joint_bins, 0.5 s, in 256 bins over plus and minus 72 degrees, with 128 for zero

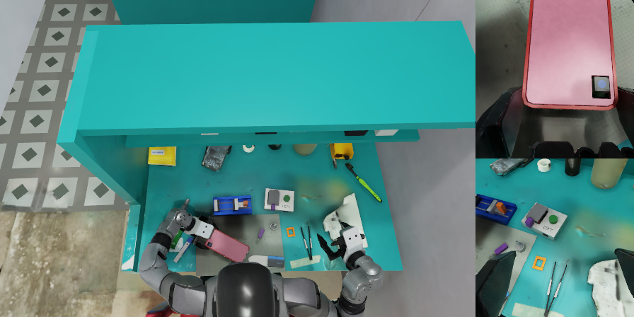R joints 13 -38 -66 -49 9 78 86, 172 -273 237, 75 32 -57, 38 -92 -2, 81. L joints -32 47 -42 24 -5 -24 -78, 191 102 31, -32 -59 -74, -89 46 1, 70. Camera 9 27 1188, 39 -2 -92, -3 -100 1

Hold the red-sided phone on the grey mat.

128 128 128 128 128 128 128 255 125 128 121 134 126 124 133 171
